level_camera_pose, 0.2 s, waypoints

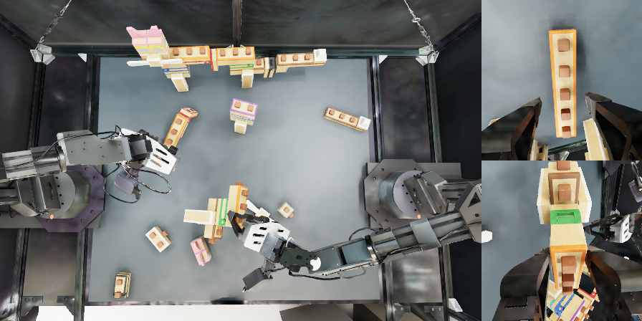R 2 689 -49, -69 64 34, -62 -76 17, 31. L -189 773 128, 13 98 18, -87 3 49, 48. Camera 850, 2 99 11, 100 -2 0
R501672238431564534438424517031 L453693282513598518413503549048

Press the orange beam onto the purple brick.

R500672238431564534438424517000 L452696282510598517413501549050
